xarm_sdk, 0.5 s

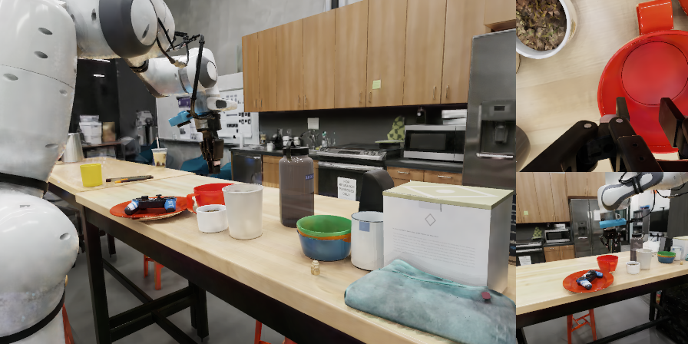R 608 142 139, -2 -10 -100, 50 86 -9, 32. Camera -180 -481 282, 85 51 -15, 51 -86 -4
arm.set_servo_cartesian([608.3, 142.0, 139.0, -174.7, 1.9, 149.8])
arm.set_gripper_position(304)

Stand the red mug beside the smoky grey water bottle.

arm.set_servo_cartesian([651.3, 193.9, 128.3, -172.6, -0.3, 149.6])
arm.set_gripper_position(310)
